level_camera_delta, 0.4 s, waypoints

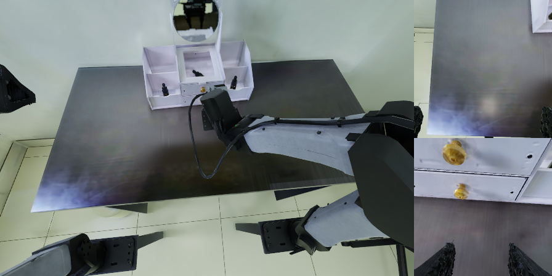R 43 490 347, -13 63 77, 98 -2 18, 45. L -345 243 188, -5 86 50, 99 0 11, 94. Camera 568, 4 90 44, 100 -4 0

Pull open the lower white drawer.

R473505525508503504499
